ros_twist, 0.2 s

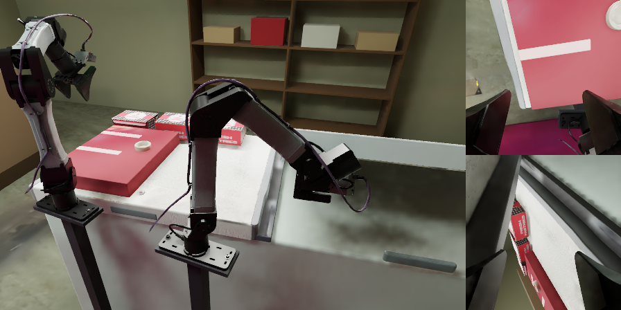R 290 -436 131, 86 13 -49, -48 -7 -87, 81. L 268 389 282, 46 -2 -89, -1 -100 1, 86. Camera -477 -523 603, 81 33 -48, 38 -93 1

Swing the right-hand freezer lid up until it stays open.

right_twist: {linear: {x: 0.022, y: 0.004, z: 0.036}, angular: {x: 0.00, y: 0.08, z: 0.01}}
right_gripper: {position: 0.087}
left_twist: {linear: {x: 0.000, y: 0.000, z: 0.000}, angular: {x: 0.00, y: 0.00, z: 0.00}}
left_gripper: {position: 0.087}
